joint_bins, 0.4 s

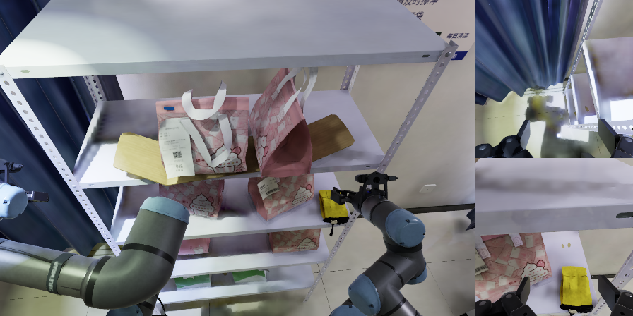R joints -54 -33 -137 -50 67 21, 369 -362 278, 81 9 -59, 8 -100 -4, 88. L joints -9 -72 -104 -90 60 78, 325 659 269, 51 -1 -86, 1 -100 2, 88. Camera -213 -3 1062, 67 0 -74, 1 -100 0

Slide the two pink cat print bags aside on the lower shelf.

129 125 125 131 131 128 255 136 140 116 123 126 137 255
